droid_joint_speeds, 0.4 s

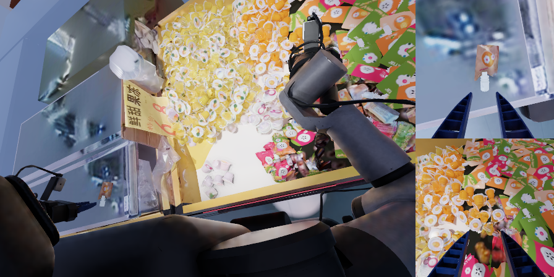R joints -13 -34 10 -99 175 -58 134, 496 -364 213, 70 -22 -68, -33 -94 -4, 51. L joints 54 77 54 -119 -89 -76 -77, 215 486 353, 18 -4 -98, -26 -97 -1, 38. Camera 75 -272 853, 37 41 -84, -17 -86 -49

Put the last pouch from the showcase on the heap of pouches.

[0.00, 0.00, 0.00, 0.00, 0.00, 0.00, 0.00, 0.49, 0.07, 0.18, -0.33, 0.06, -0.07, 0.40, -0.05, 0.65]
